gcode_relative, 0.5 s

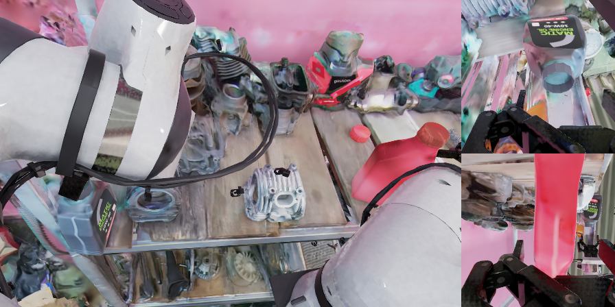R 202 -614 153, 43 88 -22, -90 43 -3, 87. L 231 117 245, 15 40 -91, -94 35 0, 88. Camera -107 -6 698, 59 -21 -78, -21 -97 10

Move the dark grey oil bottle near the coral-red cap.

T1 G91 G1 X12.8 Y-2.0 Z-13.4 A-7.4 B-1.0 C11.4 S87.8
T2 G91 G1 X6.9 Y20.5 Z-42.2 A0.1 B0.2 C-1.4 S87.6
